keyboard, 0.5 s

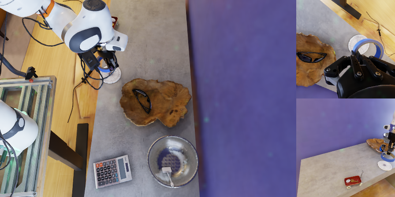R -169 829 577, 0 100 0, -56 0 83, 12. Camera 937, 0 89 45, 100 0 0

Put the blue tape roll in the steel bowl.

> d8 r1 s12 e1 x12
